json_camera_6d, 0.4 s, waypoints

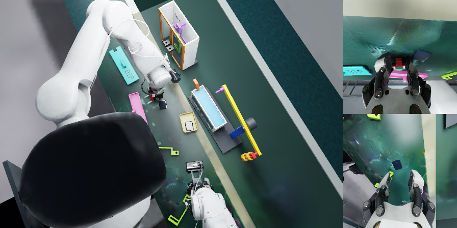R 113 298 1066, -3 -2 100, 99 -13 3, 50. L -76 -97 1257, -8 28 96, 50 84 -20, 35. Camera 1213, 0 -23 -97
{"right": {"position": [0.113, 0.298, 1.066], "rotation": [-0.130, -0.991, -0.025, 0.991, -0.131, 0.028], "gripper": 0.050}, "left": {"position": [-0.076, -0.097, 1.257], "rotation": [0.862, -0.462, 0.207, 0.500, 0.842, -0.203], "gripper": 0.035}}

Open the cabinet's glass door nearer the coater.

{"right": {"position": [0.113, 0.299, 1.066], "rotation": [-0.130, -0.991, -0.025, 0.991, -0.131, 0.028], "gripper": 0.049}, "left": {"position": [-0.074, -0.119, 1.220], "rotation": [0.811, -0.570, 0.134, 0.583, 0.766, -0.270], "gripper": 0.036}}
